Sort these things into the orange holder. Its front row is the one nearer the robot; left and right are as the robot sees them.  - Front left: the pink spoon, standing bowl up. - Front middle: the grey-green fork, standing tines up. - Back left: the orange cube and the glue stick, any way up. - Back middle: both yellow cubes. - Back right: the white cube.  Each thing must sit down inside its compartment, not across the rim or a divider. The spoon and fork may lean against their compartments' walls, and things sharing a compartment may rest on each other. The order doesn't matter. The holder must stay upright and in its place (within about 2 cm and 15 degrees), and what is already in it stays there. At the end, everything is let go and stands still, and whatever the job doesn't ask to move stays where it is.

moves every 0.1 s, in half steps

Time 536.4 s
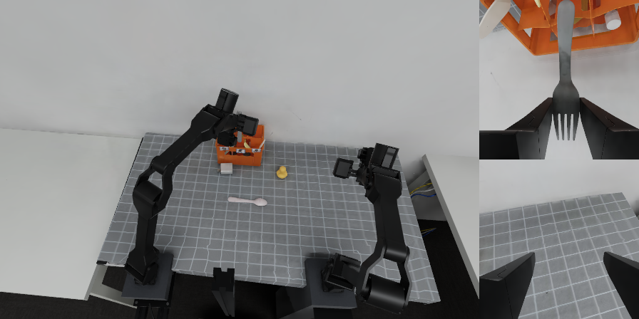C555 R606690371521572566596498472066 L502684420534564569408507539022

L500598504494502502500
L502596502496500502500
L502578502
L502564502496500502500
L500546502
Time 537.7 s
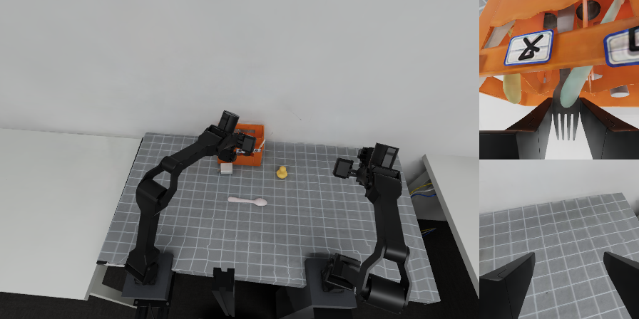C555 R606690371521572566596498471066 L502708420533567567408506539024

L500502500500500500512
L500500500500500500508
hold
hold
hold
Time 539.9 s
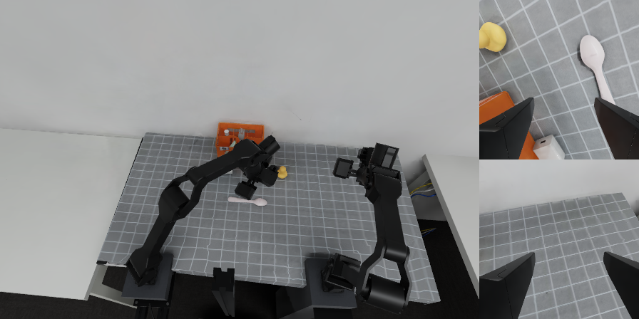C555 R606690371521572566596498471066 L520721372513598514460518410057

L537560436466430510500
L528544451476448509500
L518532465484464509500
L509516486494484504500
L504504496498494502500
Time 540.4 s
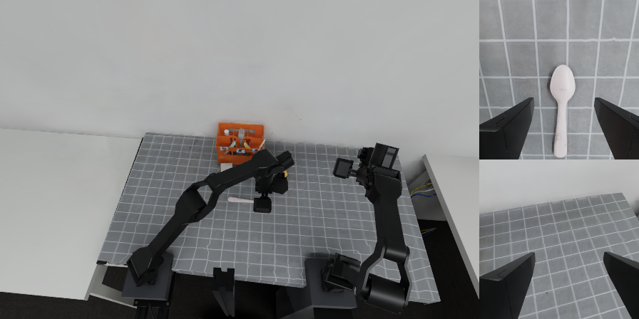C555 R606690371521572566596498471066 L525730363503600502492503400057

hold
hold
hold
hold
L500522500498500502500
L500544500496500504500
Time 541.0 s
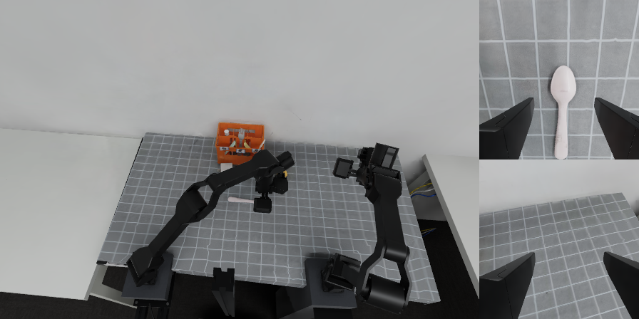C555 R606690371521572566596499471066 L525732363502600502492502400057

L500550500496500504500
L502544500
L502536500500502502489
L500534500500502502489
L500520500
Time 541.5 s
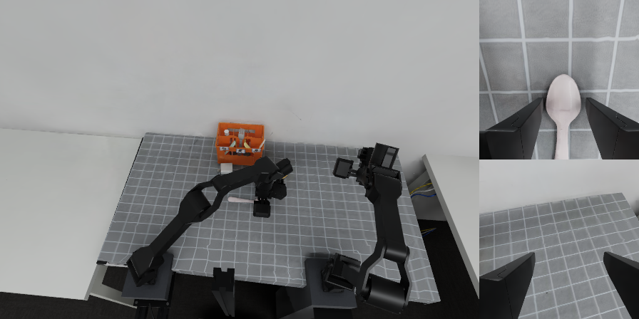C555 R606690371521572566596499471066 L525742363500600500492500400044

L500506498498500500506
hold
hold
hold
hold
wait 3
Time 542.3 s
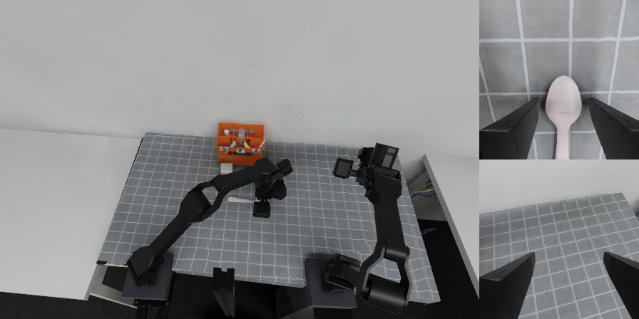C555 R606690371521572566596499471066 L525742363500600500492500400046

L500500500500500500478
L498500500500500500478
L500500500500500500490
L500500500500500500494
L500500500500500500494
L500500500500500500494
L498470500502498498504
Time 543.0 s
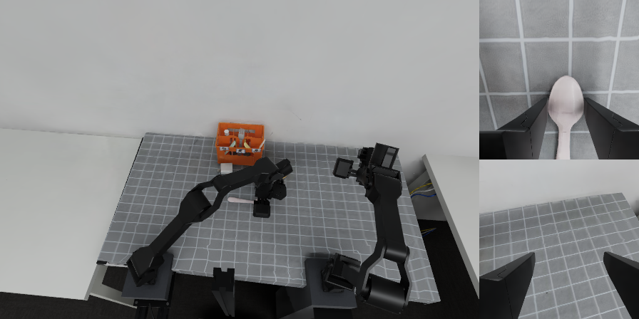C555 R606690371521572566596499471066 L525742363500600500492500400030

L498440502504498496500
L485408521511484479500
L468396540516472467500
L451398562524458453500
L441402573527450445500
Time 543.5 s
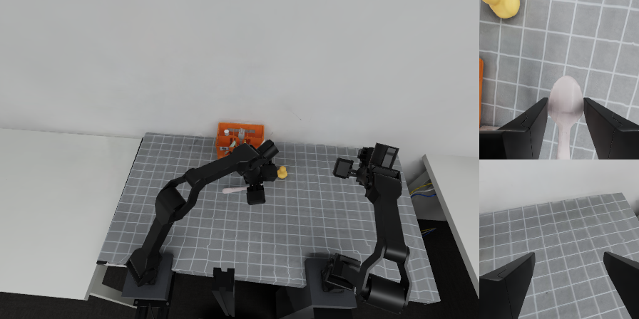C555 R606690371521572566596499471066 L518719372523596516515513402030

L436406579527448439500
L436404579529450439500
L434404577529454441500
L435402575531458440500
L431402575533462442500
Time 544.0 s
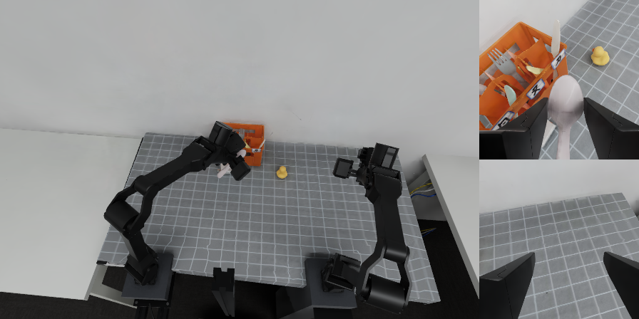C555 R606690371521572566596499471066 L502696392552566555561516423030

L431402575533466442500
L434404577535470442500
L436404577537474444500
L450428582538480448500
L466446588538486452500
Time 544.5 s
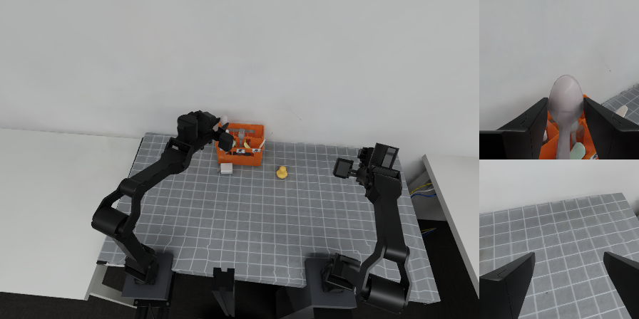C555 R606690371521572566596499471066 L488674413556517581582502443030

L483476573528494465500
L493490556519498477500
L501498528510500490500
L500498508
hold
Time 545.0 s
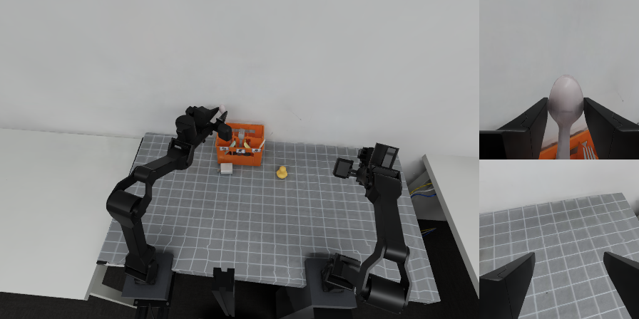C555 R606690371521572566596499471066 L487672422556499583583497444030

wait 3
L498522496500498500500
L498542492500496500500
L500570494
L500588500
L502596502
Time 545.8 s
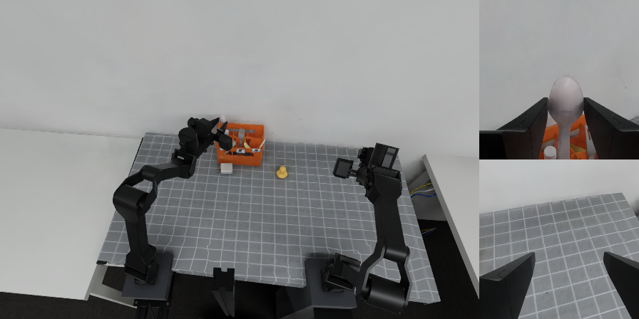C555 R606690371521572566596499471066 L487687421554499584584497446030

L502596502
L500576502
L500560502
L500546502
L500540500
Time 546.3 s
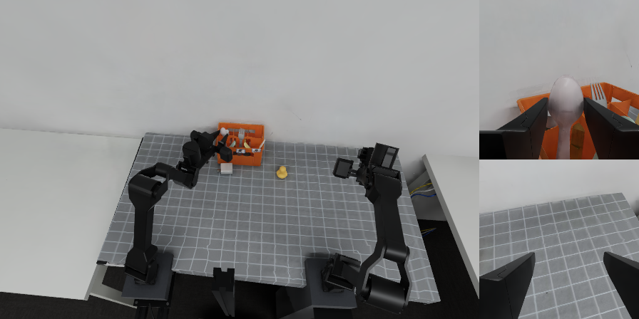C555 R606690371521572566596499471066 L487703421554499584584497446030

L500520500
L500508500
hold
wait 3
L502500500500500500514
L500502500500500500512
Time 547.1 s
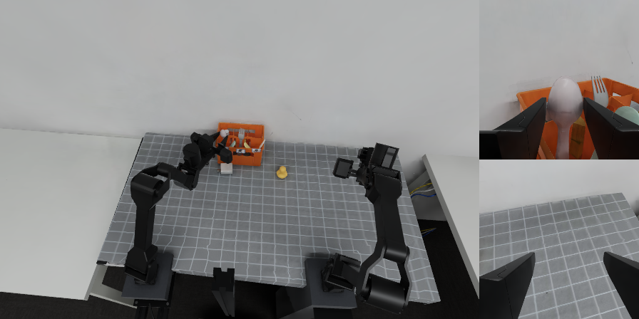C555 R606690371521572566596499471066 L487705421554499584584497446040

L500502500500500500508
hold
hold
hold
hold
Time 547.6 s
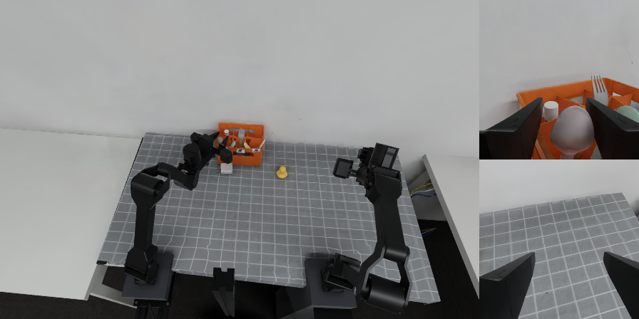C555 R606690371521572566596499471066 L487705421554499584584497446040

hold
L485498477
L470496455
L453488438494496502500
L447482432488492503500
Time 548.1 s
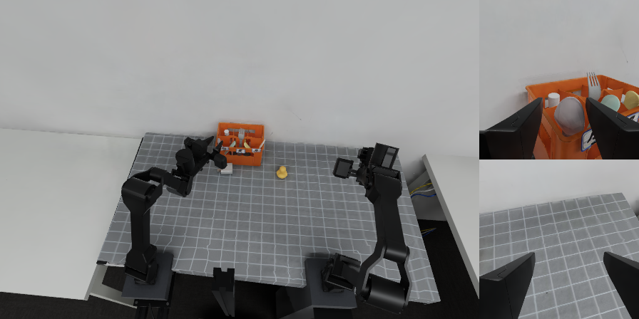C555 R606690371521572566596499471066 L480703412553501585585496447040

L429470427476480509525
L414458426467472514525
L413454432465470516513
L421460436467472516500
L442468453476478511500
